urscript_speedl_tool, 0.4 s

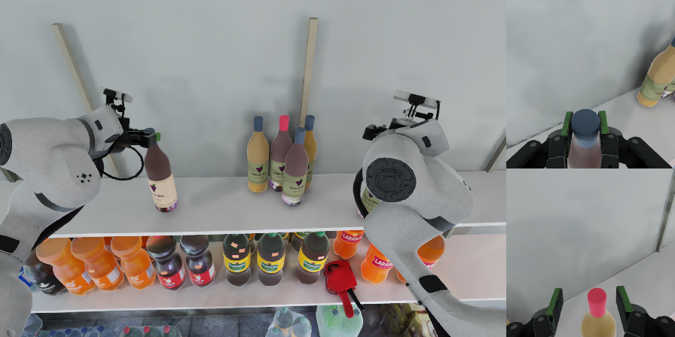R 360 379 584, 46 29 84, 87 3 -49, 60. L -290 410 636, 36 47 80, 91 1 -41, 29. Camera 710, -1 64 77, 100 1 0

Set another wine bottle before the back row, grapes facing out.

speedl(in_tool([0.002, -0.003, -0.002, 0.00, 0.00, -0.01]), a=5) # right
rq_move(77) # right
speedl(in_tool([0.018, 0.134, 0.044, 0.18, 0.00, -0.08]), a=5) # left
rq_move(255) # left
